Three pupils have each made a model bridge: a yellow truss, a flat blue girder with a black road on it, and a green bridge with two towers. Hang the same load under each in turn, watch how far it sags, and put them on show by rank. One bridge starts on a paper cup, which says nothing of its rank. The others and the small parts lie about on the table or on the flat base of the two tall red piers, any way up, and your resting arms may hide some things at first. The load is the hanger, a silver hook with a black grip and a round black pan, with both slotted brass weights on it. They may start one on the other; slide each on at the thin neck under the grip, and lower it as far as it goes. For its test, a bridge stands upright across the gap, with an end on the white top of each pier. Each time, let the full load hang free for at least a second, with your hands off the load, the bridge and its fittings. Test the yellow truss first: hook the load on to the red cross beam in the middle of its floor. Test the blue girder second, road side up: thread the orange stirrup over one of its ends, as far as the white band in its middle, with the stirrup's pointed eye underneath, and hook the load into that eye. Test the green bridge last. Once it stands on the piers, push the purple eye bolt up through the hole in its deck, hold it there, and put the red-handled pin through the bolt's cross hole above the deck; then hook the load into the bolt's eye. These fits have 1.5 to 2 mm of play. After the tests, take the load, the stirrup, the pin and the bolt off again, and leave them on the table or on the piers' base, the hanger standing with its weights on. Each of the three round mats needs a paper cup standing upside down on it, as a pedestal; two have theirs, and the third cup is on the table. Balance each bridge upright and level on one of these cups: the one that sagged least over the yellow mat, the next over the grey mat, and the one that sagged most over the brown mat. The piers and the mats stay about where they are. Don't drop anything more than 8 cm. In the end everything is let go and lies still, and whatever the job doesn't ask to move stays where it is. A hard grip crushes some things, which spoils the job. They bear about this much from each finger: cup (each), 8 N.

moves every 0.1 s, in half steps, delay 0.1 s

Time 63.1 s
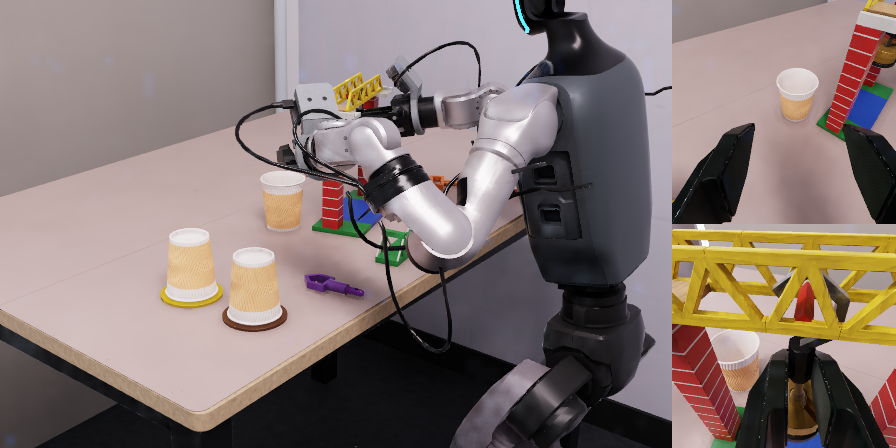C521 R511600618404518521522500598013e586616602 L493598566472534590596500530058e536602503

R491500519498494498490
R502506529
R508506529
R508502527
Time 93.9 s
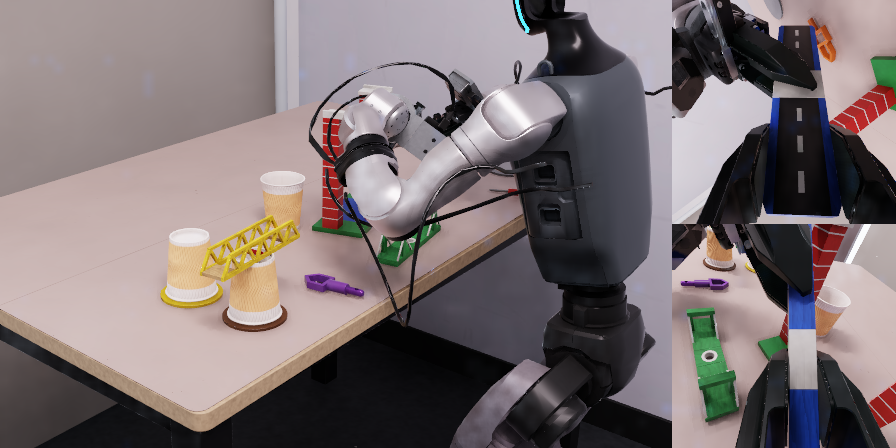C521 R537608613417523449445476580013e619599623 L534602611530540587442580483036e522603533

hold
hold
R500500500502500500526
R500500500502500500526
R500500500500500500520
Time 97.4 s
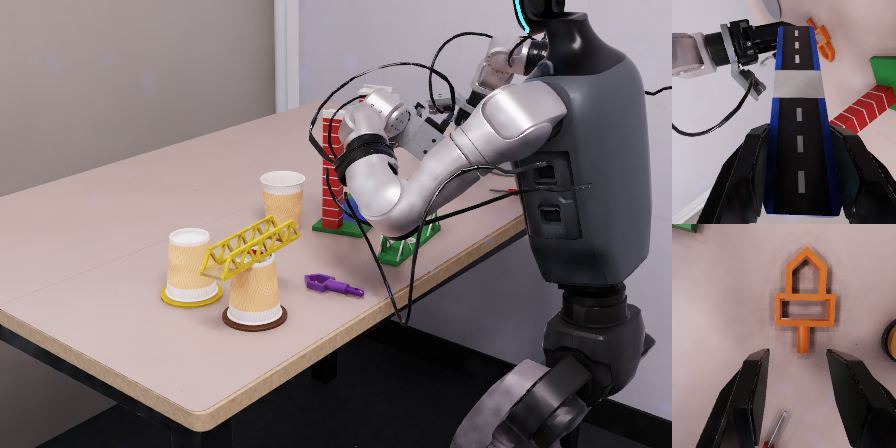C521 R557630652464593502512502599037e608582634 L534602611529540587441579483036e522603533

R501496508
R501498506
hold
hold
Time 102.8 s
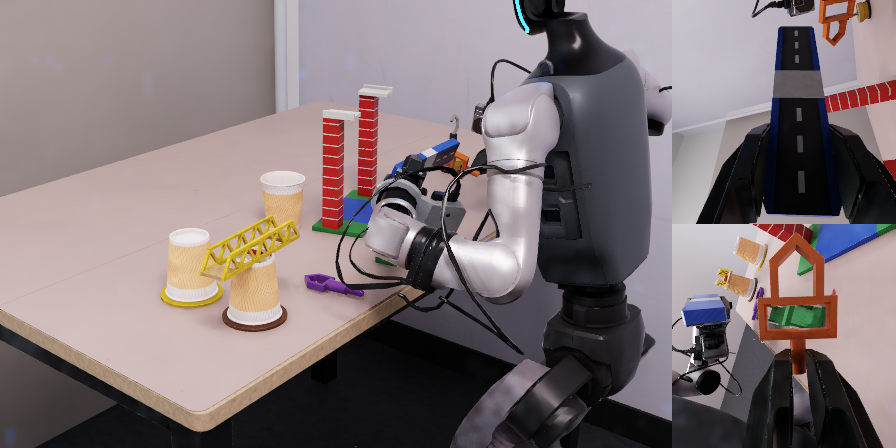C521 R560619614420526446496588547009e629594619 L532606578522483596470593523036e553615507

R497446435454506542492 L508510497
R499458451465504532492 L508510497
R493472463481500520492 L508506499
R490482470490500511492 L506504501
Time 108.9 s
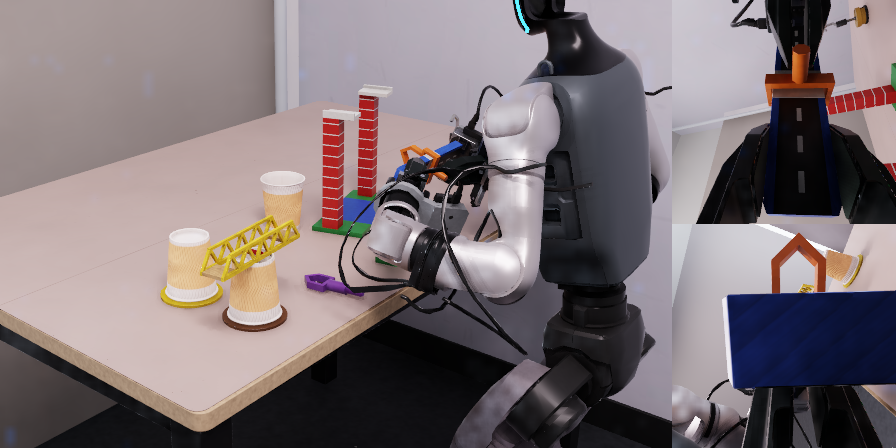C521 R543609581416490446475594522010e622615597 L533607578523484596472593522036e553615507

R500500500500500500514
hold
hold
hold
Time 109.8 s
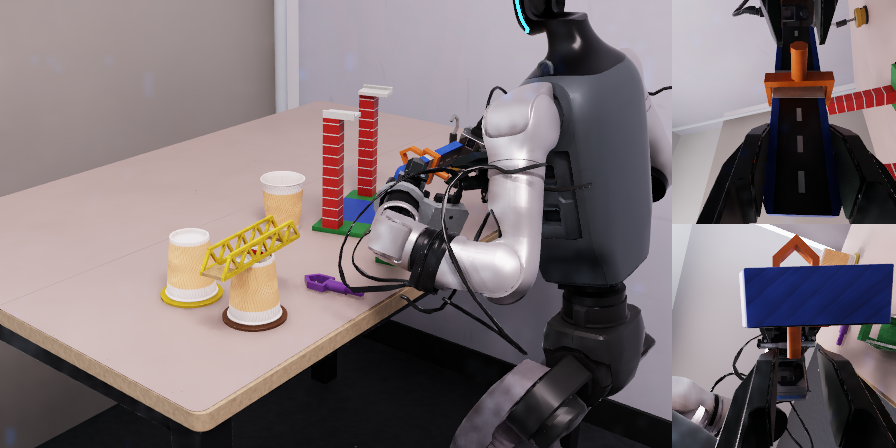C521 R548610583416490446475595521025e626612598 L533607578523484596472593522036e553615507

R540502532504504501500 L496466516490498484490
R550504549519514497500 L497438524490500470490
R560504565531524492500 L494428529487500464490
R560504591550536487505 L491430533484500457490
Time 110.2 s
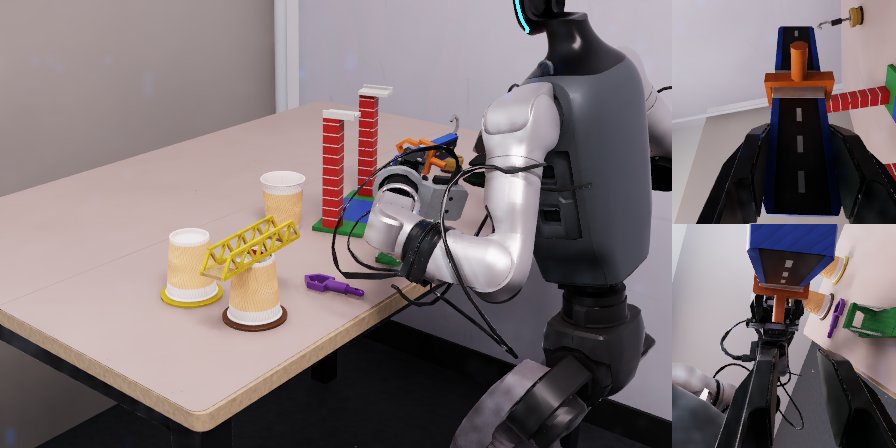C521 R556612589414495449479594527025e633607598 L532602581520491598480597513036e549612505

R551498612562542488505 L491436535482498453490
R534496630570546488505 L489446535480498453490
R525496639572546488500 L489454533480498455490
R516500644570546488500 L485464532478498455490
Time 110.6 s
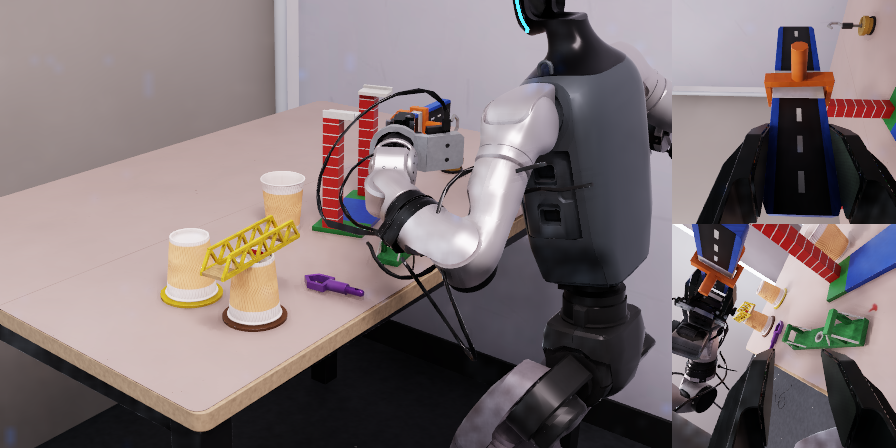C521 R564612607405516473496580560030e641598595 L530592587518498598504600501036e540606504

R512504647568544487500 L486470530476496456490
R510512649564544487505 L484476530476496456490
R510514649560544486505 L484478528476496456490
R510520645556542488505 L482482528474496456490
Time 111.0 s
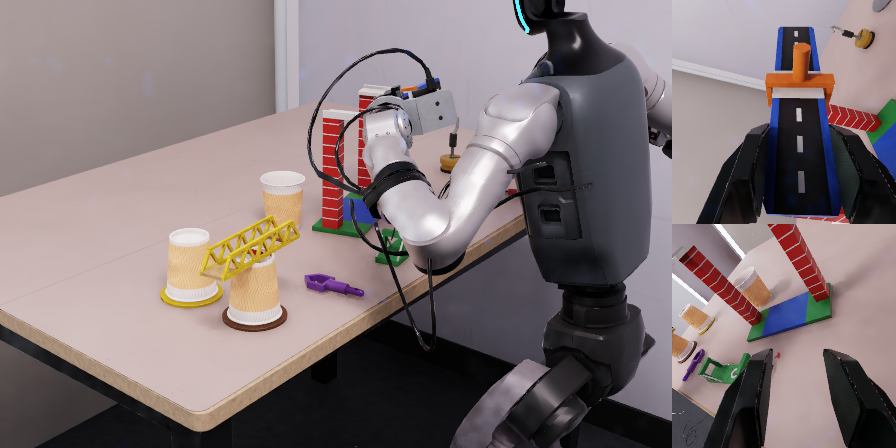C521 R565613630404526505518552583034e640599598 L528587593517508598528595488036e532602507

R508522643554542489500 L480484528474496458490
R507528640552540491500 L478488527474494458490
R507530638552538491500 L476488527474492458490
R505530626544534490500 L472490526472492458490
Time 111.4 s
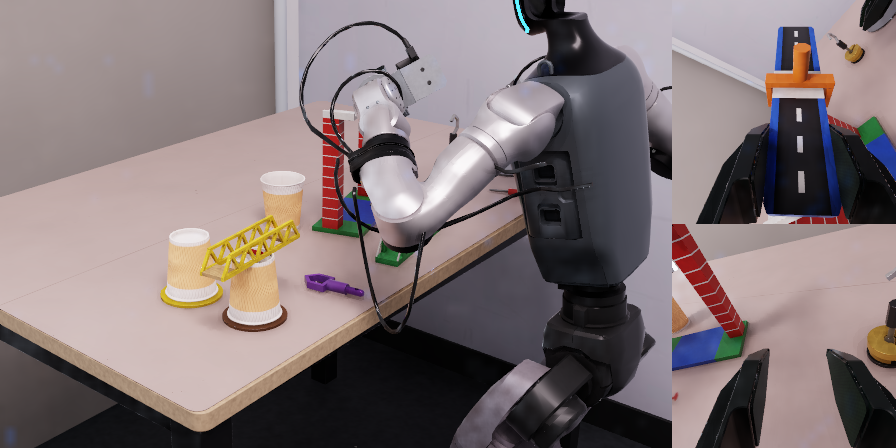C521 R564617653409523534540524589037e633605602 L526584598519518597551583475036e524597514

R505528612538532491500 L470490524473492460490
R507522584529524492500 L470492524474490458490
R509516564521518493500 L471490522476490458490
R509508538513510496500 L469490522476490458490
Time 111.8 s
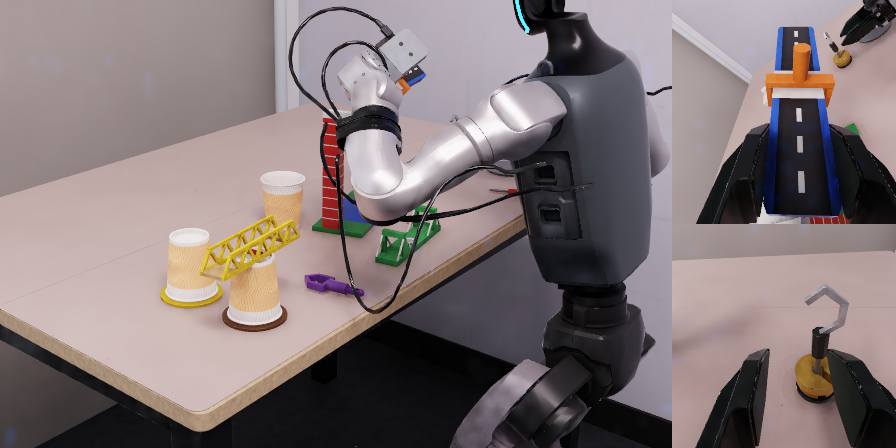C521 R562621670416518552553506584037e625609607 L522583602521529593569563465036e518592522

R507500521508506497500 L469490520476490458490
R509496509506504499500 L467494520478490459490
R507492507 L467496518478490459490
R507492509 L465498517479490461490
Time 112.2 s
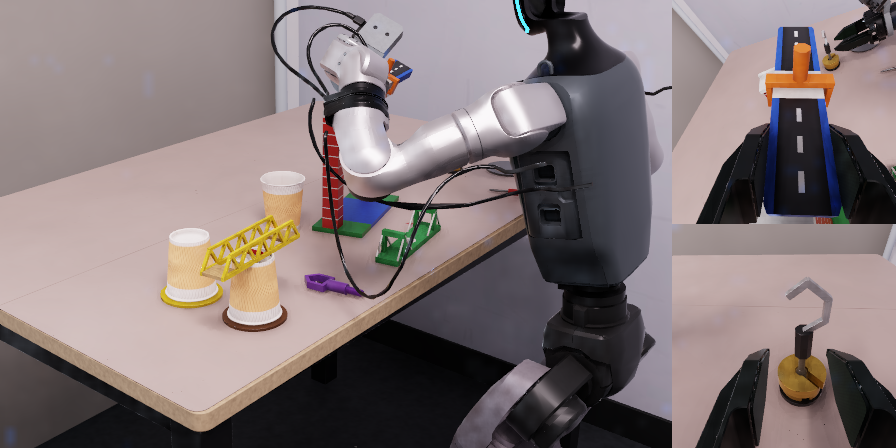C521 R563623672418517554556503583037e623610608 L519582606524537590582541461036e515588528

R507492507 L465498517481490461490
R505492507 L466502513483490463490
R505492507 L468502512485490464490
R503494505 L473500508490492472490
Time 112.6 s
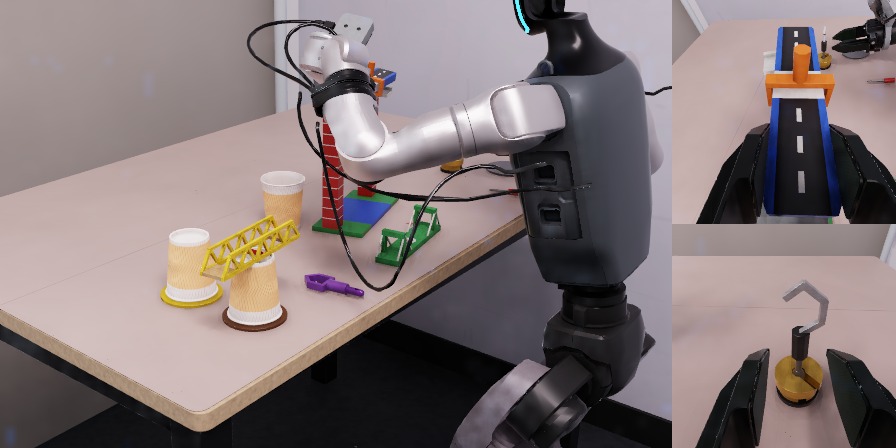C521 R563622673418517555556502583037e623610608 L513585609530543585592511462036e514585535

R502496502 L479496507495494481490
L487488504499496492490
L493482505
L497478504
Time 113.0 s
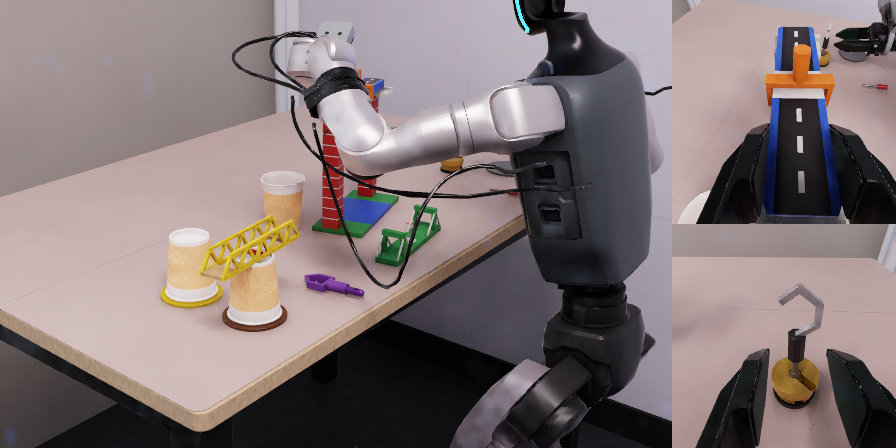C521 R563622673419516556557501582037e624610608 L510588609532545583594498465036e514584537

L497476504508500503490
L497476504508500503490
L497476504508500503490
L497478504506500503490
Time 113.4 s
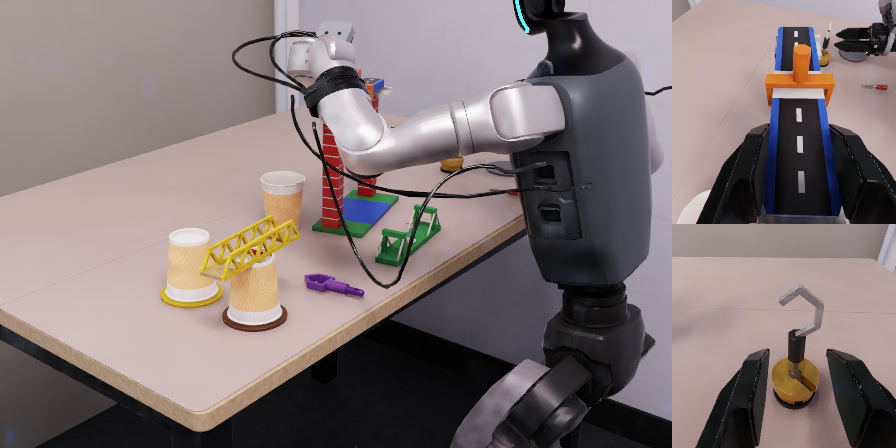C521 R563622673419516556557501582037e624610608 L510588609532545583594498465036e514584537

L498486502
L500494502
hold
hold
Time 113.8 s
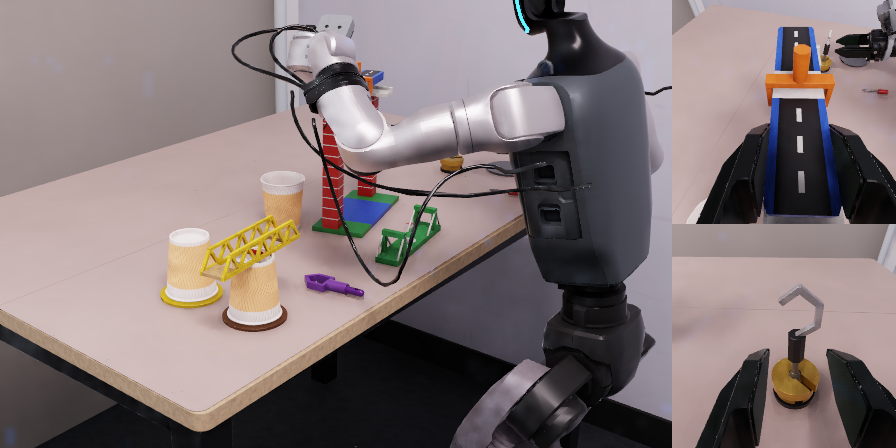C521 R564622673419516556557501582037e624610608 L510586610532543584594499465036e514583537

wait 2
L500510500
L502516498500500498490
L504520499
L506518499
L506516501
L504516501
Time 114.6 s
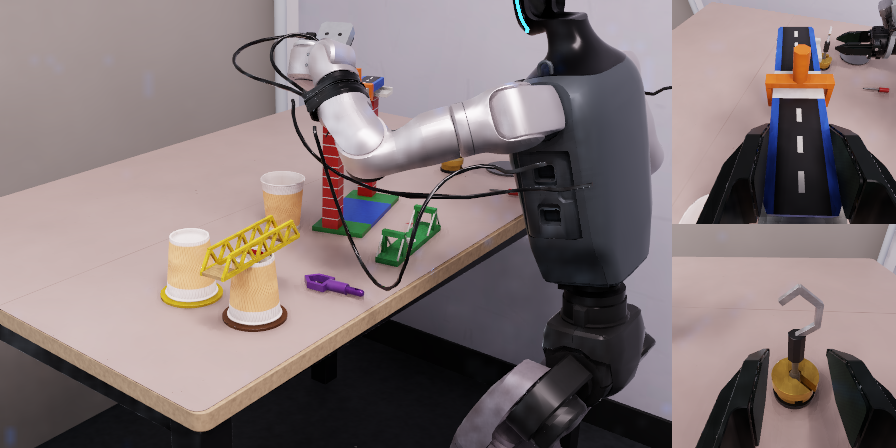C521 R564622673419516556557501582037e624610608 L510588610532543584594498465036e514585537

L504518501
L502514500
L502508500
L502504500
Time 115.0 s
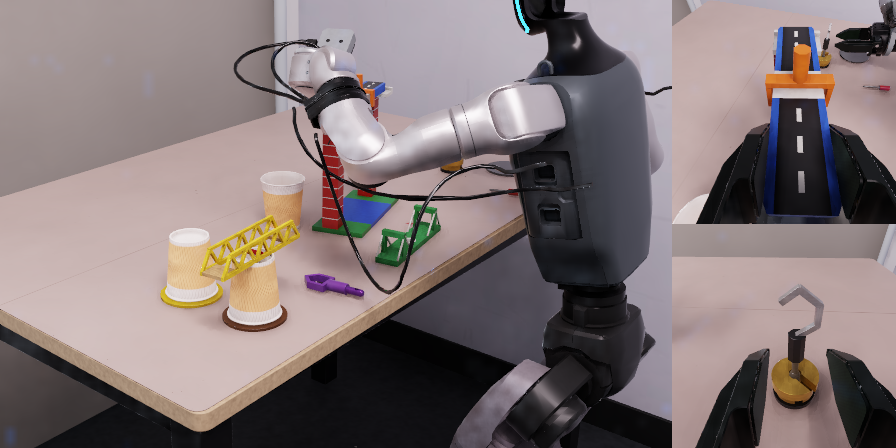C521 R564622673419516556557501582037e624610608 L511590610532543584594498465036e514587536

L502504498500502500522
L502504498500502500522
L500504498500500500515
L500504498
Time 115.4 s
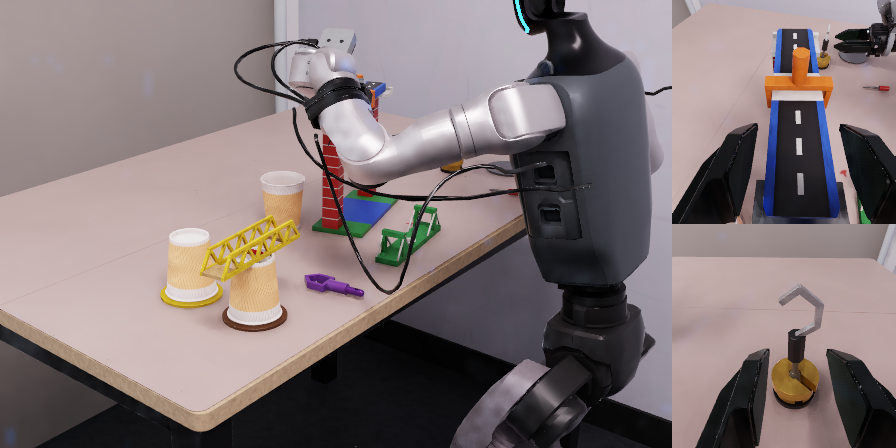C521 R564622673419516556557501582037e624610608 L511590610533542585593499464055e514587536

hold
hold
hold
hold
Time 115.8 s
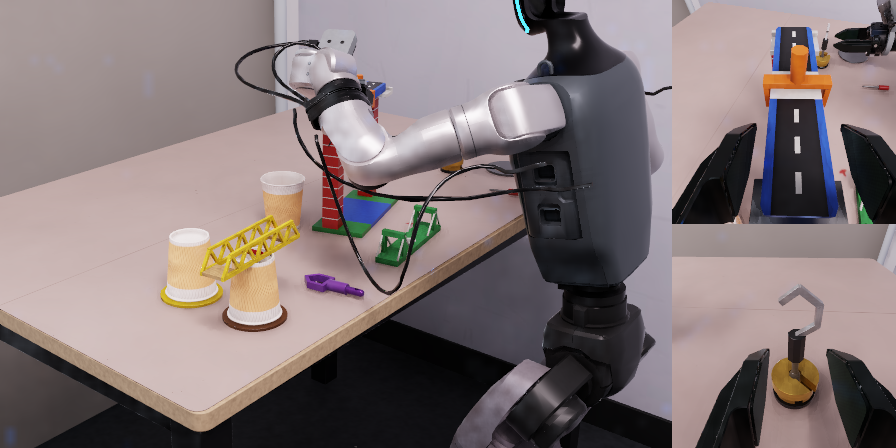C521 R564622673419516556557501582037e623610608 L511591610533542584593499465056e514587536

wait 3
R489508509
R480512515
R478516515498498498500
R481520509
R481518507
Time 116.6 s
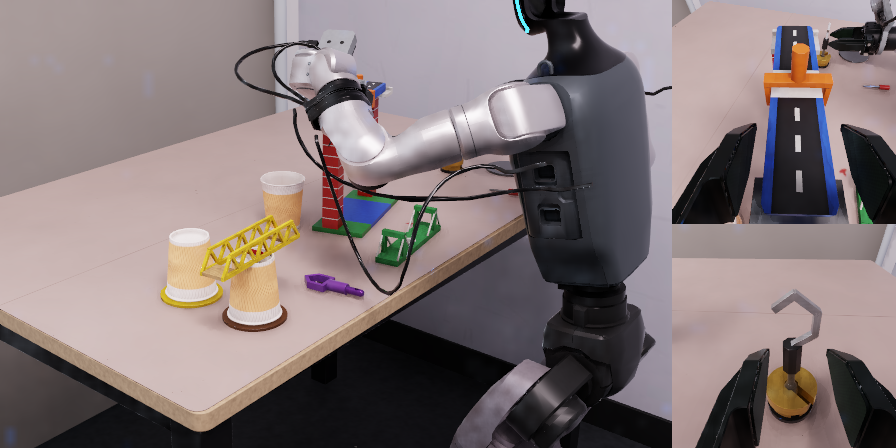C521 R561623676419516556557501582037e621610610 L511591610532543584594499465056e514587536

R481514507
R485512504
R486514502
R484512502
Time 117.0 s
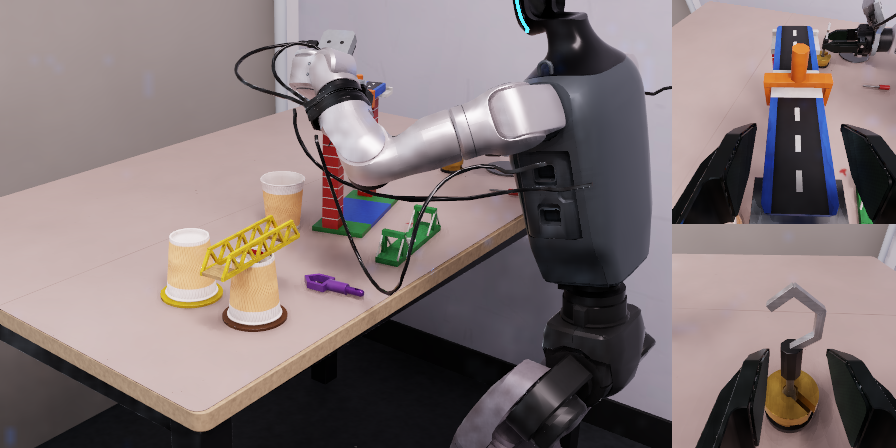C521 R559625678419517556557500582037e618610612 L511591610532543584594499465056e514587536

R481512503
R486510502
R490508499500498500463
R492506497500498500463
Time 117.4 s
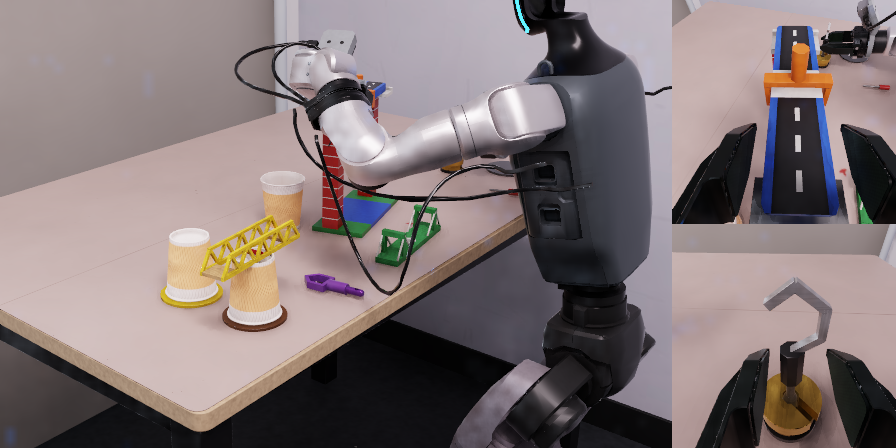C521 R558626679419517556557500582031e616610613 L511591610532543584594499465056e514587536

R490502497500498500476
R492504497498498500488
R492504497498498500488
R494502497498498500488
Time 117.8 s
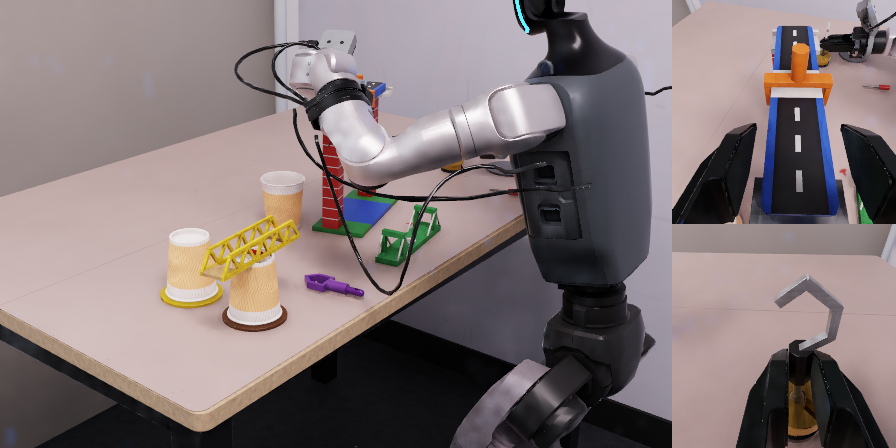C521 R557626679419517556557500582013e616610613 L511591610532543584594499465056e514587536

R496502497
R498502498
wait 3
R501488496 L495488491
R505474495 L492476483
R522464475497500506490 L489464474
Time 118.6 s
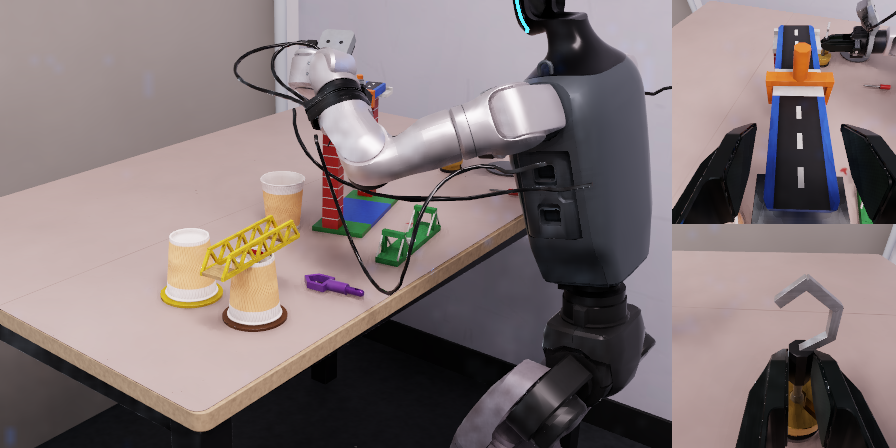C521 R556626678419519555556500583013e617610613 L510590609532543585594499465056e514586536

R538454459494500511490 L491456475
R544446429496496518490 L493460477
R539442409497490520490 L495466479
R521444390501482518490 L498480488
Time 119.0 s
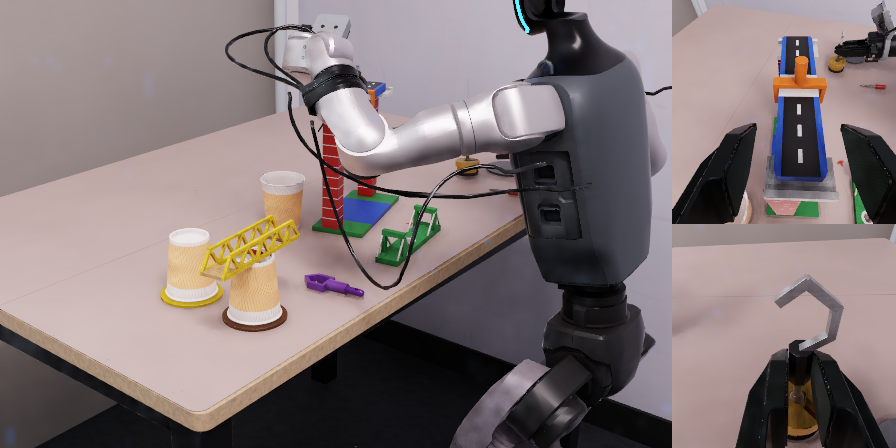C521 R564624668418522552555507583013e626609606 L508584604531543585594500466056e513583533

R508450384506478517490 L501488496
R485458379508474513490 L502494500
R472466379509472511490 L502494500
R448472382511470506490 L502494500
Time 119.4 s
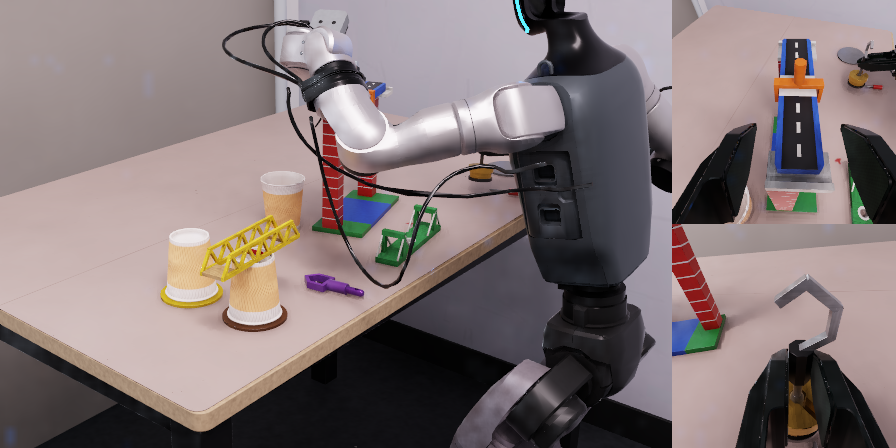C521 R565620647411518541544512589013e634607593 L508583603531543584594499465056e513582533

R435478386510472503490 L502494500
R415478401510474503490 L502496500
R403482414506476503490
R387478438506480503490
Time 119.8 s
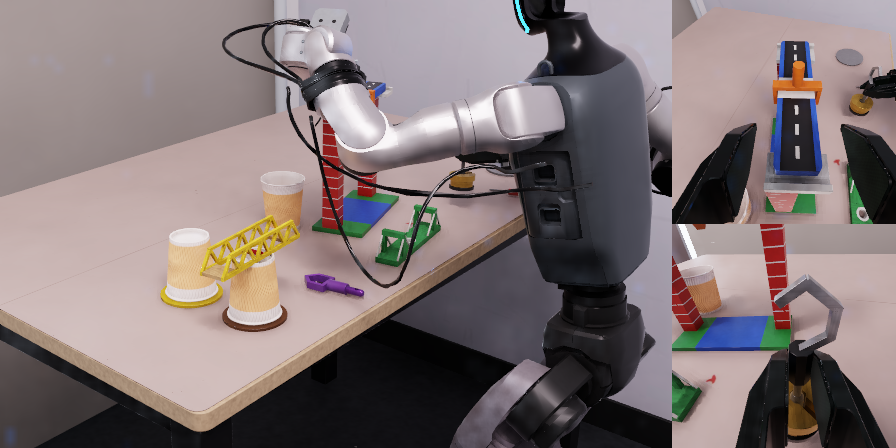C521 R553617629405516525527509596013e633608591 L508582603532543585594499465056e513581533

R383478453504484501490
R380480475504490499490
R381482487503492496490
R391486503503496494490
